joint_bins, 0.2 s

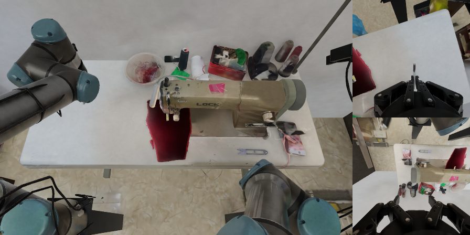R joints 45 -126 111 -95 -70 -42, 375 -437 407, 45 2 -89, -1 100 2, 88. L joints 69 -88 122 -124 -90 -4, 461 336 112, 0 -1 -100, 30 95 -1, 7. Camera 2 5 853, 43 -1 -90, 0 -100 1

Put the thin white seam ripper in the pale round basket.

128 128 128 128 128 128 255 128 130 125 130 127 131 0
